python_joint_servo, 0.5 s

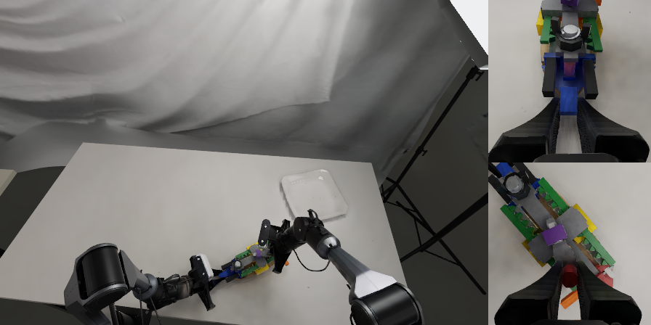R joints 24 90 -51 23 46 -72, 249 -121 98, 6 33 -94, 98 -17 1, 14. L joints -55 103 -11 4 -50 -1, 171 39 33, 42 -69 -59, -86 -52 -1, 18. Camera -70 -37 919, 64 3 -77, 9 -100 3
right.servo_j([0.418, 1.578, -0.885, 0.397, 0.803, -1.248])
right.gripper.move(0.014)
left.servo_j([-0.960, 1.805, -0.197, 0.072, -0.877, -0.023])
left.gripper.move(0.018)

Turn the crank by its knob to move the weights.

right.servo_j([0.457, 1.527, -0.822, 0.391, 0.788, -1.210])
right.gripper.move(0.000)
left.servo_j([-0.982, 1.794, -0.207, 0.019, -0.844, -0.025])
left.gripper.move(0.003)
